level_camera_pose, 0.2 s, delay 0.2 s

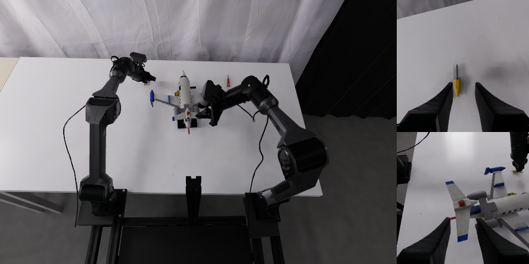R 24 678 475, -71 70 11, 15 0 99, 38. L -249 869 802, 19 86 48, 94 -3 -33, 31. Camera 918, 2 87 49, 100 -2 0
R506670369429570511515500599038 L438717451519586548594497467031

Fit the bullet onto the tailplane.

R506670369429570511515500599039 L435717451517586548595499469031
